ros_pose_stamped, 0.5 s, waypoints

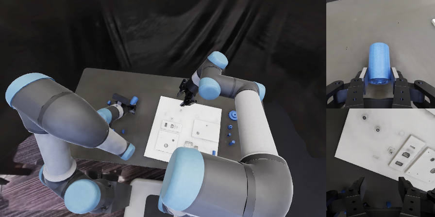R 478 -107 180, -15 39 -91, -94 -34 0, 47. L 491 177 41, 64 -23 -73, -35 -94 -1, 31. Camera 40 -42 951, 44 3 -90, 10 -100 2
right_pose: {position: {x: 0.4780, y: -0.1069, z: 0.1802}, orientation: {x: -0.800, y: 0.560, z: 0.176, w: 0.122}}
right_gripper: {position: 0.0466}
left_pose: {position: {x: 0.4908, y: 0.1769, z: 0.0411}, orientation: {x: 0.914, y: -0.168, z: 0.363, w: 0.062}}
left_gripper: {position: 0.0307}

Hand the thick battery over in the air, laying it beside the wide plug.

right_pose: {position: {x: 0.4779, y: -0.1068, z: 0.1803}, orientation: {x: -0.800, y: 0.560, z: 0.176, w: 0.122}}
right_gripper: {position: 0.0467}
left_pose: {position: {x: 0.4736, y: 0.2535, z: 0.0330}, orientation: {x: 0.923, y: -0.043, z: 0.382, w: 0.019}}
left_gripper: {position: 0.0000}
